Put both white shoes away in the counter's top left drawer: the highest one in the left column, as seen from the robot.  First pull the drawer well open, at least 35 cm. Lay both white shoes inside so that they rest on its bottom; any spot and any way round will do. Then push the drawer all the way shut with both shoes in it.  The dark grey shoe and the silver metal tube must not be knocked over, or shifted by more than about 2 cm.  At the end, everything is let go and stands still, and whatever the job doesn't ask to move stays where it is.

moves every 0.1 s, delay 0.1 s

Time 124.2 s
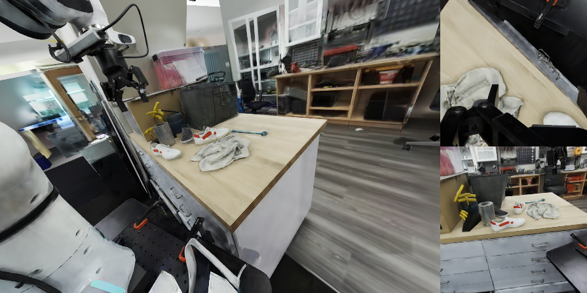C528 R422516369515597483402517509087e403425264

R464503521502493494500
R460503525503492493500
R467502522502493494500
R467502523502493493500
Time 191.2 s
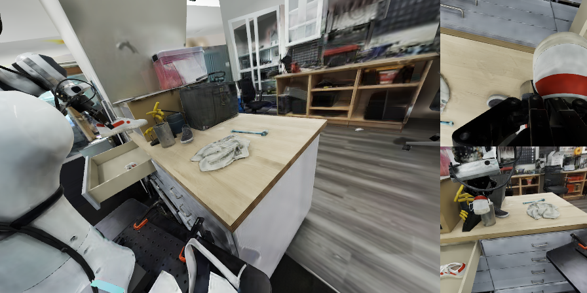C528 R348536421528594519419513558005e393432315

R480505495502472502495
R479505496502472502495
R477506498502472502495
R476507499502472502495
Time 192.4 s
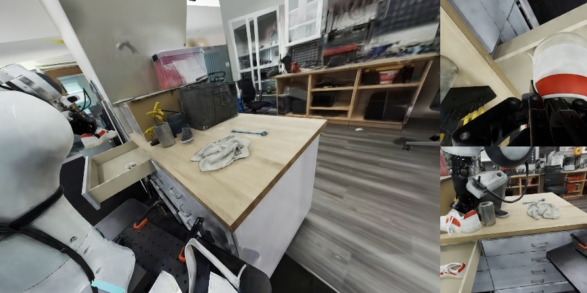C528 R322546420503594535404512477005e390434317

R463522525503483503495
R460522527504483503495
R456526528504483504495
R454529529504483504495
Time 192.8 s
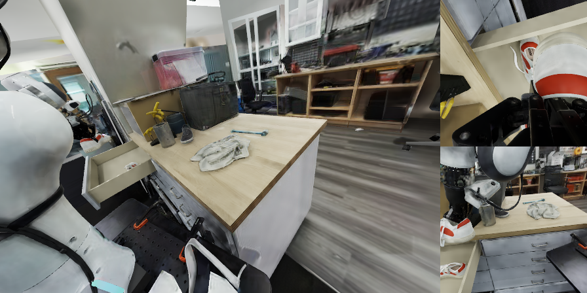C528 R313550423497593537408512462005e387438322

R453531530503483504495
R463525527503487504495
R465527527503488504495
R465529527503488504495
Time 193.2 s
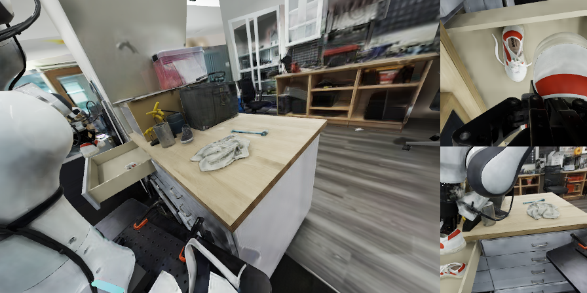C528 R303557427491592537415512449004e383445329

R461533527503487504495
R467529524503490504495
R469534524503491504495
R470538524502491504495
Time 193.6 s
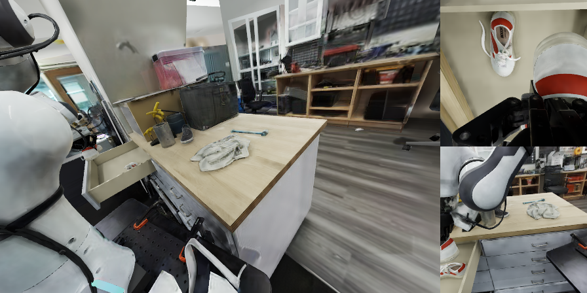C528 R295566431485592537422512439004e379454336

R469543524502490504495
R474536521502493504495
R478541520502495504495
R481544519502496504495
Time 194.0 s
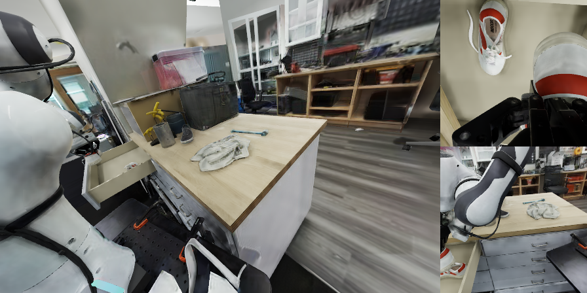C528 R290576434482592536426512433004e376463342

R482549518502496504495
R484541516502497504495
R486544515502498504495
R487547515502499503495
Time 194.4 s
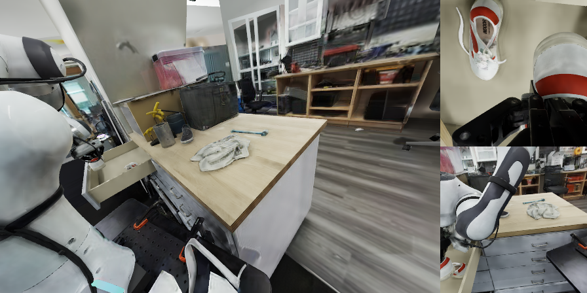C528 R287586436480592535428511431004e374471345

R487551515502499503495
R488541513503499503495
R489544512503499503495
R489547511503499502495
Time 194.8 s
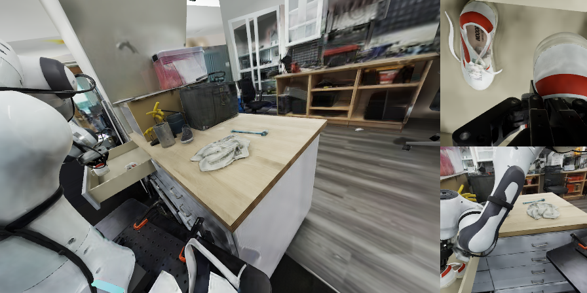C528 R286599438479592534429509431004e372482348

R491545511503499502495
R491550510504499502495
R492551509504499502495
R492549508504500502495
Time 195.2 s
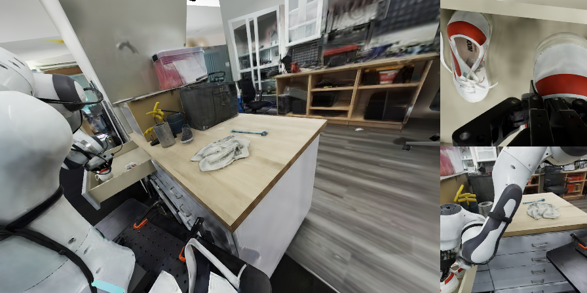C528 R286609438479592534429509430004e371490350

R492536508504500502495
R492531508504500502495
R493527508504500502495
R494525507504499501495
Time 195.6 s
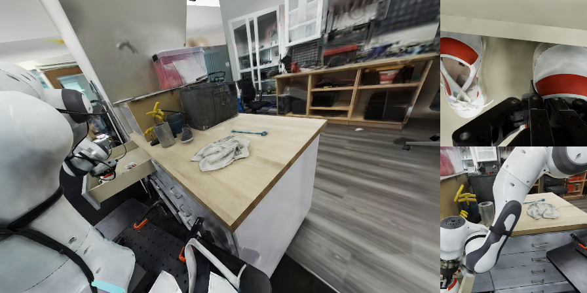C528 R285618439479592534428509431004e370499350

R494525506504499501495
R495523505504499501495
R495521504504499501495
R495519504504499501495
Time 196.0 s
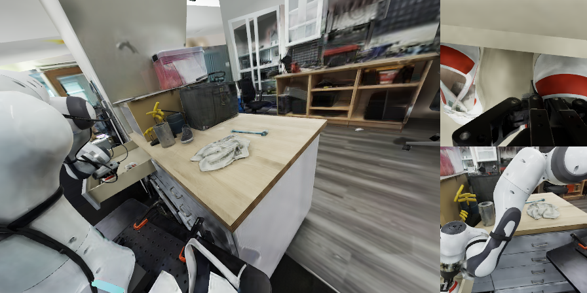C528 R285622439479592534428509431004e369503350

R495518504504499501495
R495518504504499501495
R496517503504499501495
R496515503503499501495
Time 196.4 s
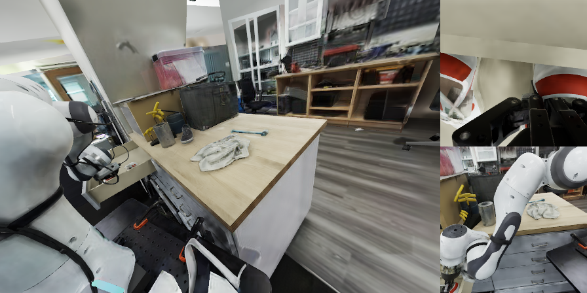C528 R285625440479591534428509431004e369506350

R496512502503499501495
R496510502503499501495
R496509502503499501495
R496508501503499501495
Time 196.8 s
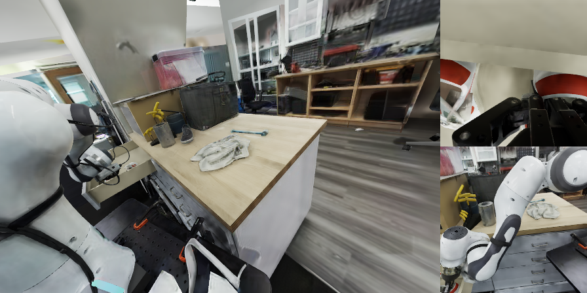C528 R285626440478591535429509431004e369508350

R496509501503499501495
R497508500
R498506500
R499503501
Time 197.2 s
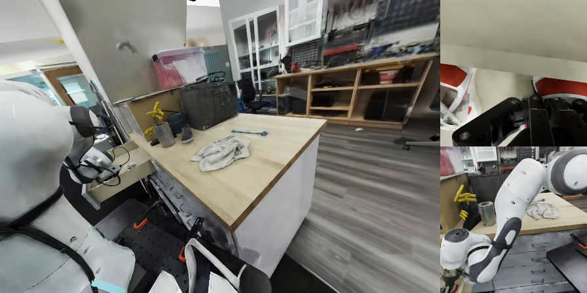C528 R284628440477590536430511430004e368510349

hold
R500498502
hold
hold
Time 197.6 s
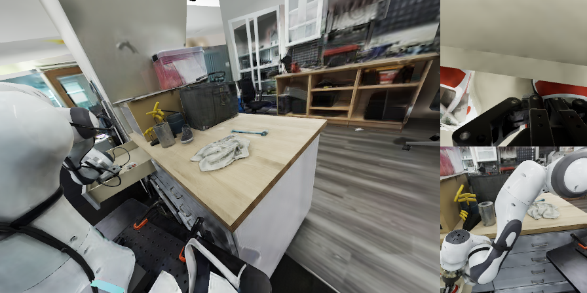C528 R284628441477590537429511430004e368511349

hold
hold
hold
hold
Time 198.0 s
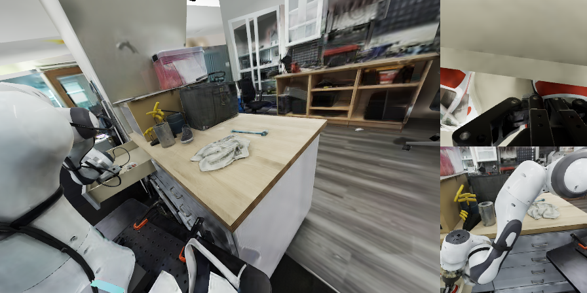C528 R284628440477590537429511430004e368511349

hold
R501500499499500500523
R501500499499500500523
R501500499499500500521
R502502498499500499512
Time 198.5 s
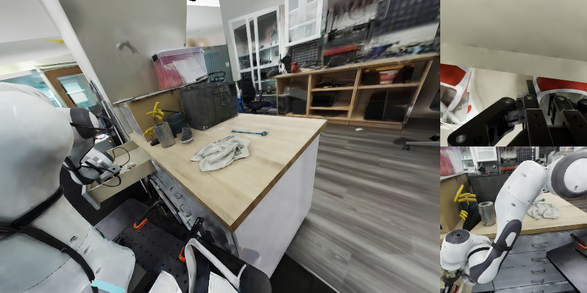C528 R283627441477590537429511430025e368511349

R502502497
R502502497
R502502497
R502502497
R502502497
R502502497
R502502497
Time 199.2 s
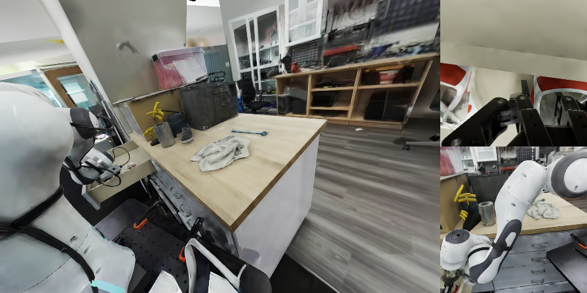C528 R284628441477590537429511430027e368511349

R501501498
R502494496
R503487494
R505477491
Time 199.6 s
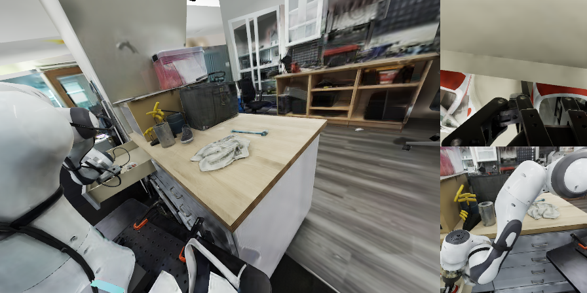C528 R284628440478590537429511430027e368509349

R507468488
R511455485
R515446482
R519437479
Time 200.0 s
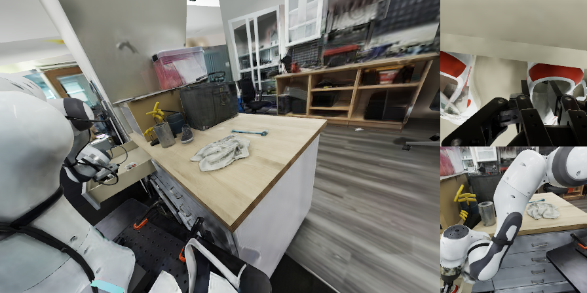C528 R284620437477591536429509430027e368499349

R522431475
R516431468502501498500
R510433461503501496500
R497449457504501494500
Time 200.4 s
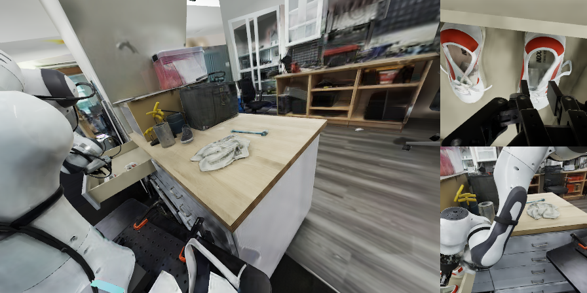C528 R286602432478590537428511431027e368481345

R486463455505502492500
R483476461505502491500
R478484465505503490500
R475488470506502490500
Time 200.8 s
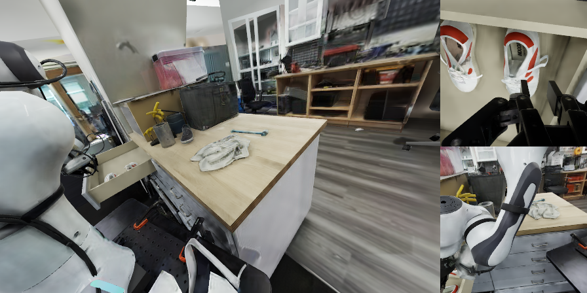C528 R279594418486591539428517433027e363470336

R479490480506502492500e477497473
R477494482510501490473e471504468
R476498481514500488473
R478500485514500490476
